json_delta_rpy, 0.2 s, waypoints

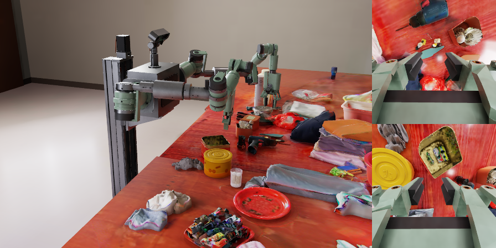R 430 38 212, -9 20 -98, -4 98 20, 34. L 572 450 215, 0 0 -100, -96 27 0, 43. Base. Camera 909 -1716 874, -35 87 -34, 93 37 0

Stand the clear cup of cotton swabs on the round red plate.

{"right": {"position": {"x": 31.9, "y": -36.7, "z": -19.4}, "rotation": {"roll": -2.8, "pitch": 0.7, "yaw": -13.9}, "grip": 0.48}, "left": {"position": {"x": -0.1, "y": -0.1, "z": 0.0}, "rotation": {"roll": 0.1, "pitch": 0.1, "yaw": 0.0}, "grip": 0.58}}
